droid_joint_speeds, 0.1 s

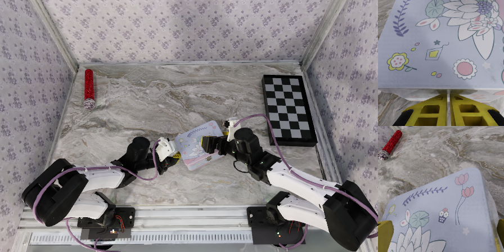R joints 38 61 23 11 -2 29, 262 -91 128, 68 57 -46, 39 -81 -44, 93. L joints -40 76 15 34 26 12, 211 47 75, 36 -83 -43, -91 -41 2, 0. Camera -175 0 952, 51 1 -86, 0 -100 -1

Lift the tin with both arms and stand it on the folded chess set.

[-0.01, 0.02, 0.01, 0.00, -0.01, 0.01, 0.02, 0.01, 0.03, 0.00, 0.04, 0.01, 0.00, 0.99]
